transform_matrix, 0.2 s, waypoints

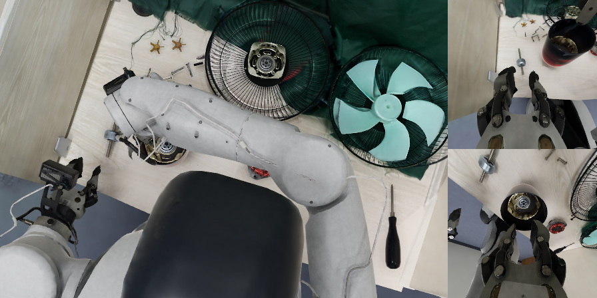R 299 172 168, -2 -2 -100, 74 -67 0, 31. L 191 306 128, 88 -7 -47, -8 -100 0, 26. Camera 135 -12 1321, 15 4 -99, 27 -96 0
right matrix: 0.670 0.742 -0.020 0.299 0.742 -0.670 -0.023 0.172 -0.030 0.000 -1.000 0.168; gripper: 0.031
left matrix: 0.467 -0.082 0.880 0.191 -0.038 -0.997 -0.073 0.306 0.883 0.000 -0.469 0.128; gripper: 0.026

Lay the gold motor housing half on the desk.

right matrix: 0.668 0.744 -0.022 0.298 0.743 -0.669 -0.022 0.172 -0.031 -0.001 -1.000 0.139
